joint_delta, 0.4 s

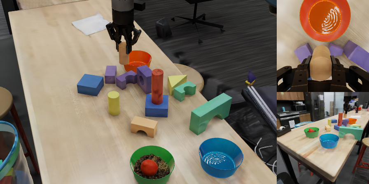R joints -219 -66 79 -103 -90 90, 591 -310 134, 1 0 -100, -77 64 -1, 30. Camera 740 744 729, -15 -79 -60, -98 19 0

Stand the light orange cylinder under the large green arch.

R485310627567498287470
